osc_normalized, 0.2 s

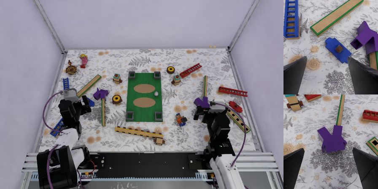R 248 -307 97, 97 -3 -22, -2 -100 3, 90. L 295 363 61, 91 14 -39, 17 -98 6, 78. Camera -169 11 944, 51 1 -86, 1 -100 -1

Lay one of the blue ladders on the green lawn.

[0.000, 0.000, 0.000, 0.000, 0.000, 0.000, -0.99, 0.093, 0.128, -0.024, 0.006, 0.052, 0.038, -0.55]
